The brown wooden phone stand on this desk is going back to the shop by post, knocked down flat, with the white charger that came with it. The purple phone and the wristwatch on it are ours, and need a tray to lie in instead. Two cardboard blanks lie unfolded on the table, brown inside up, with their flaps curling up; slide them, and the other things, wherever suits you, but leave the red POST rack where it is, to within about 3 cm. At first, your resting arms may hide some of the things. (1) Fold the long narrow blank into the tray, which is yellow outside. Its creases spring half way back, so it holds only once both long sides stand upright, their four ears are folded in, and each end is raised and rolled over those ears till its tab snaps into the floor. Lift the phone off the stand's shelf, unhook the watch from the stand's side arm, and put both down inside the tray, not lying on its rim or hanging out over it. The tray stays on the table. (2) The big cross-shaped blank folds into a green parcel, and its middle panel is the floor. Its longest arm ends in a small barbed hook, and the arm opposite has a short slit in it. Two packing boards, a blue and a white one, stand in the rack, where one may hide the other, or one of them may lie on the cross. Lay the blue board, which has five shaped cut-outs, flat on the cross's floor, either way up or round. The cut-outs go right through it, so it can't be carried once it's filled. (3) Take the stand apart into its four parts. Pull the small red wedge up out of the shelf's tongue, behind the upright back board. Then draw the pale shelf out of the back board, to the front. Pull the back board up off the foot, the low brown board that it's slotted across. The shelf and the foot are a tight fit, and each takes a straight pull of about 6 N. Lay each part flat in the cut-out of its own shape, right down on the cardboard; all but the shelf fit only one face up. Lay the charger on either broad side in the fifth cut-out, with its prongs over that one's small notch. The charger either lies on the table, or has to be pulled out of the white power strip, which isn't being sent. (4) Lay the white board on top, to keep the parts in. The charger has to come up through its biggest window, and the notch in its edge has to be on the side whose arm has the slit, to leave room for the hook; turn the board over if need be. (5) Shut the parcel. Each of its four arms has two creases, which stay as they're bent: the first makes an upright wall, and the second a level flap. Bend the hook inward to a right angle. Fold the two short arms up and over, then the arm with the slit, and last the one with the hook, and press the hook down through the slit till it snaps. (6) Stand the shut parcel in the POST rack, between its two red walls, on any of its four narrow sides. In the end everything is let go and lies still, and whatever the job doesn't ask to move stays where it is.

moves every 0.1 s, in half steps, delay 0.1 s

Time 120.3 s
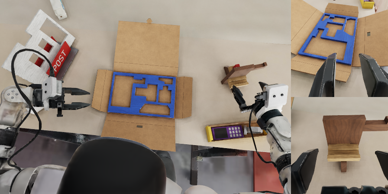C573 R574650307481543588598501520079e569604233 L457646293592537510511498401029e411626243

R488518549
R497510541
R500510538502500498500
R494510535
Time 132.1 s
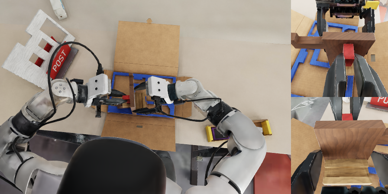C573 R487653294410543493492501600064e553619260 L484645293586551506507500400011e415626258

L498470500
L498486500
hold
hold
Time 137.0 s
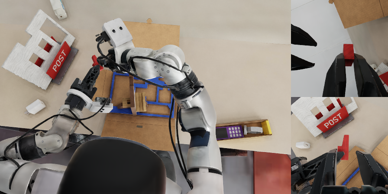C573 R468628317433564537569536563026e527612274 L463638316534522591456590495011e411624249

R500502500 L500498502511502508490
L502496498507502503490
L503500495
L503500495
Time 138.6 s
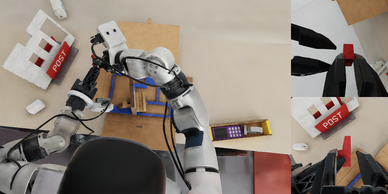C573 R463634319433565535569537563026e523613274 L463638316534517593452588501011e412627248

R487508508
R487508508
R487508508
R491502506
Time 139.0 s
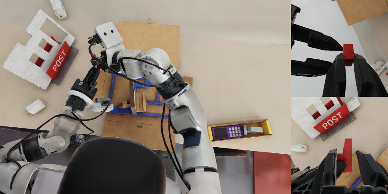C573 R461636320432565535569537563026e521613274 L463638316534517593452588501011e412627248

R493502505
R493504505
R492502503
R496502503
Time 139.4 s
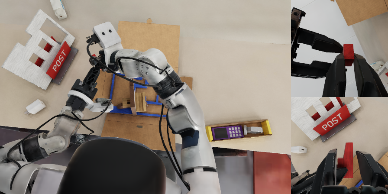C573 R460636321432564536569537562026e520613274 L463638316534517592452588501011e412627248

R498500500501498496486
R498500500501498496486
R500500500501498496492
hold
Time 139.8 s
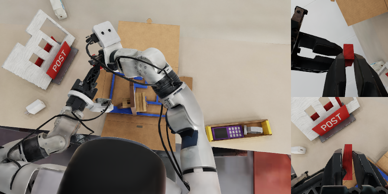C573 R459637321433565536569536562013e520612274 L463638316534517592452588501011e412627248

R497498496
hold
R497498496500498500486
R498498498500498500486
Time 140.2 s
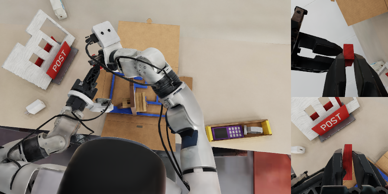C573 R459637321433565536569536563012e520612274 L463638316534517592452588501011e412627248

R497498496500498502489
R497500496500498502489
R497500496500498502489
hold
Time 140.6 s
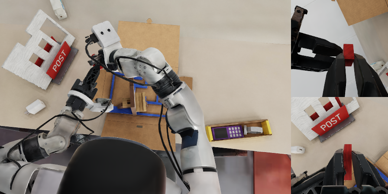C573 R460636321434565537569535563011e520612274 L463638316534517593453588502011e412627248

hold
hold
hold
hold
hold
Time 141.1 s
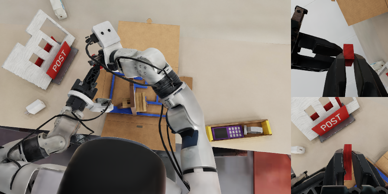C573 R460636321433565537569535563011e520612274 L463638316534517592453588501011e412627248

L498500502500500500514
L498500502500500500505
hold
R505502505 L500494500
R507502505 L500494500
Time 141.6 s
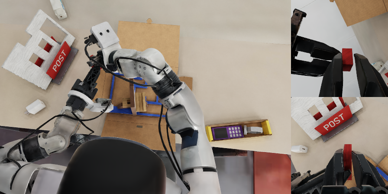C573 R458636320432564535567536565011e520612274 L463638316534518592452588501016e412627248

R507502505 L500496500
R505502505 L500496500
R505502505 L498496500500498500515
R505502505 L498496500500498500515
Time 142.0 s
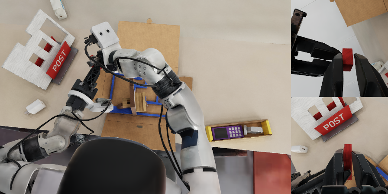C573 R459636320432564535567536564011e520612274 L463639316534518592452588500018e412627248

R504502501 L500494500502500500509
R504504499 L502492502
R502504500 L500494502
R502504498
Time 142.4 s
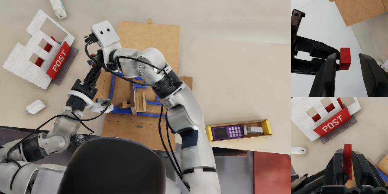C573 R459636321432564537568536564011e520612274 L463639316534519592452588500029e412626247

hold
L493494481
L486490462
L479488449
R499498504 L481490448
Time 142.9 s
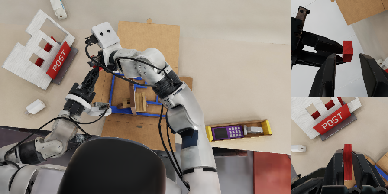C573 R459637320433566535568536564011e520612274 L461636312534516593452588502029e411624245

R523500516506492497490 L495510456485504492500
R550512522509480490490 L503518469475504486500
R554516522508482487490 L505526481471504486500
R556520521508478485490 L511528482467506483507
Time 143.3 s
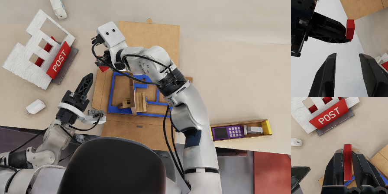C573 R464639322433568531565533569011e522610274 L459635307534517592456590500030e409620240

R560522521508474485490 L519524483465510481507
R561518524508480487490 L521524482469512483500
R562522520508478485490 L525526480467514485500
R566522520510474484490 L524534476461514482500
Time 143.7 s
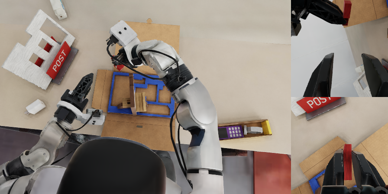C573 R474644324435572523556526578011e524607274 L460636306538524589466593489036e411626232

R560516519512480484490 L521532478463510484500
R565518514512478484490 L522530476462512480507
R570518507510474484490 L524532474460512478507
R560518506508480487490 L522530476465510481500e505510493
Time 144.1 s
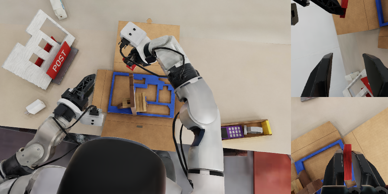C573 R483648325437576516546519587011e526607274 L462638305545533583474594477041e410625233

R564522498508480485490 L518536477463510482505e505514495
R569524491509474482490 L516536477460510480500
R558518493510478484490 L513538480465508485500
R552518485510476484490 L515534479465508481500
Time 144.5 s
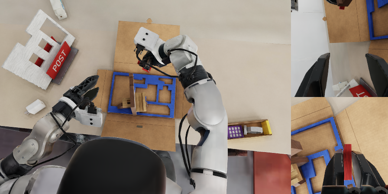C573 R494653324443581511535512593011e530608274 L464639304552539576483592464047e411627233

R559522478508474485490 L516536477460510480500
R554518481508478485490 L515532477463510482500
R549522480508474485490 L515532477465508481507
R557526476508472485490 L515532477462510480507
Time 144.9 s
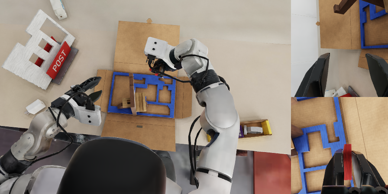C573 R503657321449586507523506597011e536610272 L466642303558544569491587452048e411627235

R554524481508476487490 L515530479465508481500
R535528488507484491490 L516530477462510480500
R519538495505490495490 L518530475458510477500
R514528500504496497490 L520534472453512471507
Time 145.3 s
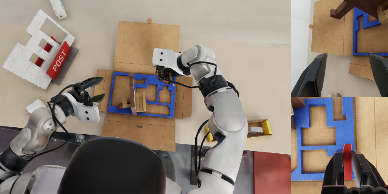C573 R510663317454589502510502599011e541611270 L467644302564547560498580440053e411628236

R511510504 L521534470450514470507
R507496507 L523534468450514470507
R507496507 L523530468452514469500
R507496507 L523528468452514469506
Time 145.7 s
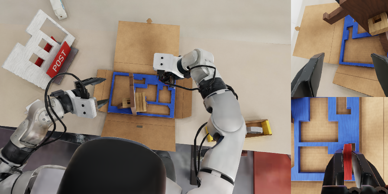C573 R511666316455589502508502600011e540613270 L470647300574548547506565424062e412630239

R507496507 L523526470452514469500
R505496505 L523526470452514467506
R503496504 L523526468452514467500
R500496502 L523524468454514467506
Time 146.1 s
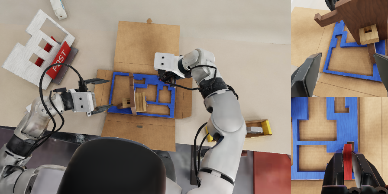C573 R512665316455589503509501600011e541613270 L472650299583545533511545411069e414632241

R500496502 L523520468454514467500
L521516470456514469506
L519514470461512472500
L516512473468510477500
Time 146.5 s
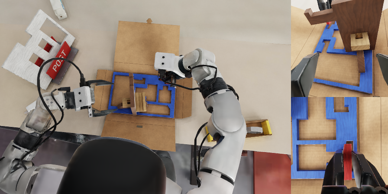C573 R512665317455589503509501600011e541613270 L475653297590537520512523403076e416635244

L516512473468510475500
L518510475467512473500
L516508477469512475500
L513504478479510483500
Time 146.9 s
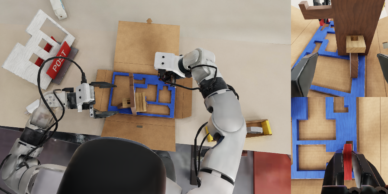C573 R512665317455589503509501600011e541613270 L477655295595530513512506401077e418638245

L509502480488506488500
L507498483492506491500
L507498483492506491500
L507498483493506493500
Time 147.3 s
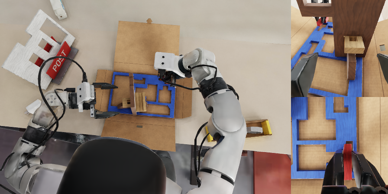C573 R512665317455589503509501600011e541613270 L477656295596528511511502401077e419638246

L507496483495506493500
L506498487495504495500
L503498491
L501498494
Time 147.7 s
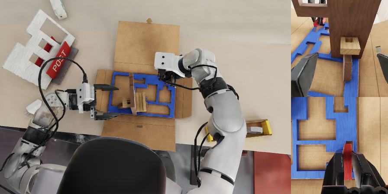C573 R512665317455589503509501600011e541613270 L478656293596525509509499400077e419638246

hold
hold
hold
hold
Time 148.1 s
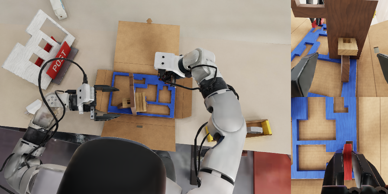C573 R512665317455589503509501600011e540613270 L478656293597525508508498400077e419638245

R498506502
R497510505500500498490
R497514507
R499516504
R500516502
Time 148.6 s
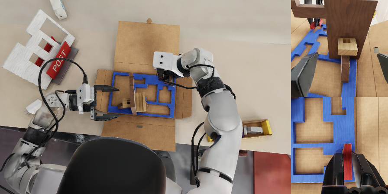C573 R511666318455589504509500600011e539614270 L478656293597525508508498400077e419638245

R504516497
R503518495
R503520493
R503516493
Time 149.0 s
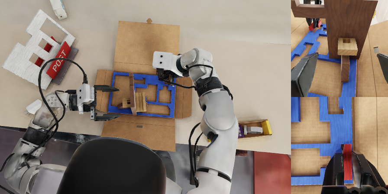C573 R511667319455589505509499600011e537615271 L478656293597525508508498400077e419638245

R503512493
R503510493
R501510494
R503510493
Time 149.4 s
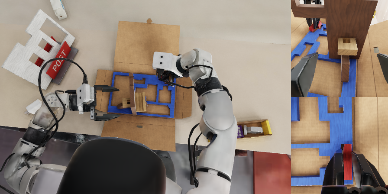C573 R511668319455589505509499600011e537615271 L478656293597525508508498400077e419638245

R503508495
R501506496
hold
hold
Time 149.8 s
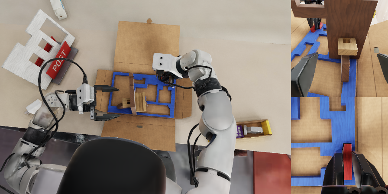C573 R511669318456589504509500600011e536615271 L478656293597525508508498400077e419639245

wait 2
R502500502502500498514 L529506501
R502500500502500498508 L555512503500502500500
R500484500500500498505 L563516502
R498468502 L553520499
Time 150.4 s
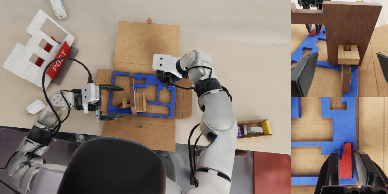C573 R511669318456590503509501600020e537615271 L483656293597523507508499400077e421640247

R498454502 L534516498
R496450501 L522510498
R506448487494502513510 L512506498
R512448476486504525510 L510504498
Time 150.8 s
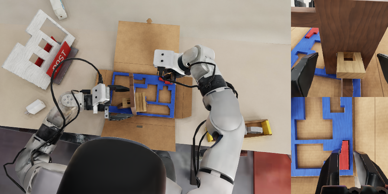C573 R513663318457590503510501600021e540611270 L488658293597525507508498400077e423642248

R521442466481508533519 L508502499502502500463
R520444458478508536514 L506502499502502500463
R523444456476508538520 L506502499502502500460
R519444456476508538514 L506502499502502500460
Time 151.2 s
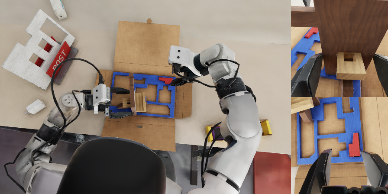C573 R518654311443582496514515598043e547609267 L488658293597524507508498400063e424642249

R516446459476508540520 L504486499500502500460
R512448460476508538514 L502470500500502500460
R502452461478508540515 L502462500
R496454462478508538509 L500460502
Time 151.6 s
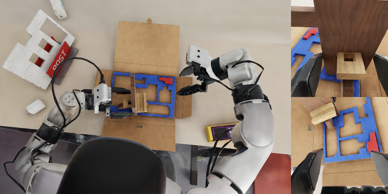C573 R522647304427567488514533593067e553609263 L489656293597526505506498400063e423641249

R486460462478508540505 L500468502506498499490
R478464463476508540500 L500472502510500500490
R470468464476508540500 L500476502514500502490
R462468468478508538500 L500480502517500503490
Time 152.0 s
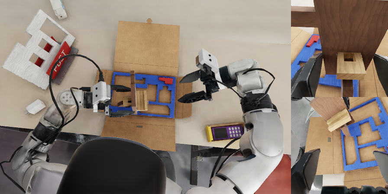C573 R521642297414548484511549586074e557610258 L489652293596526506506501400063e422640250

R458472468478510538500 L500480502523500506490
R456472469478510538500 L500482502526500508490
R454472469478510538500 L500482500532500509490
R454472469478510538500 L500484502536500510490
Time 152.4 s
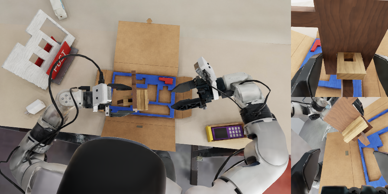C573 R514639291405526484505564577074e560613254 L490649293596528508505514401064e421639250

R470476481488506526500 L500484502540500512490
R485480492496502515500e503496495 L502484502545500513490
R494486503503502506500 L502486500547502515490
R498492502 L502488500549502514490
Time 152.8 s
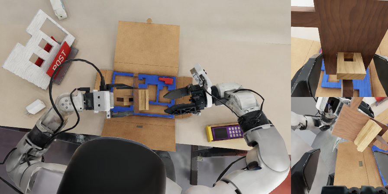C573 R510637287402513485498570572074e562615251 L490647293593532514502536407064e420638249

R498494502 L502490500544502511490
R500492502 L502492498538502510490
R498494502 L502492498534502509490
R498496502 L502494498532504509490
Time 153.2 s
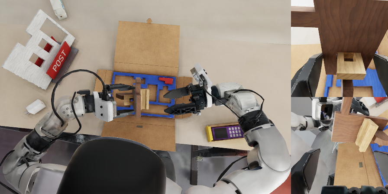C573 R509636287402512486498570572074e562614251 L491645293591534522498557418064e419637247

L504494497534506507490
L504494497534506507490
L504494497534506507490
L504494497534506507490
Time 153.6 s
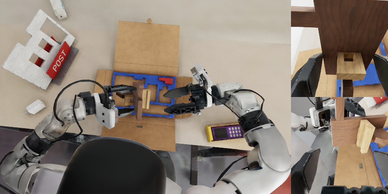C573 R509636287402512486498569572074e562614251 L491644292591534526493572431064e418637247

L502494498533508505490
L503494495533510505490
L501494496533510505490
L502496498531510505490
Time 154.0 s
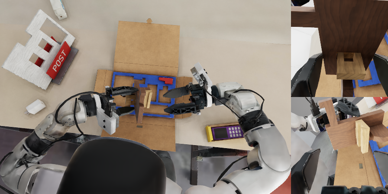C573 R509636287402512486498569572074e562614251 L492643292591531527487584447064e418637246

L502496498531510503490
L502496498533512503490
L502494498535514502490
L502492498535514502490
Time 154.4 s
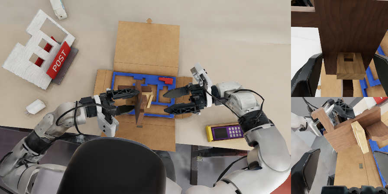C573 R509636287402512486498569572074e562614251 L492642291592528527482592465064e418637246

L500492500535514500490
L500492500535514500490
L500492500535516500490
L502490500535518500490
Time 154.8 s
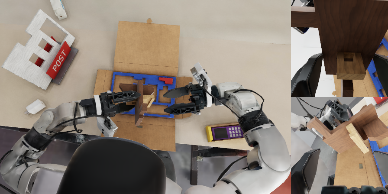C573 R509636287402512486498569572074e562614251 L493641291594524523479597486064e418636248

L502490500532518499490
L502492500532518499490
L500492500532520499490
L502492500532520499490
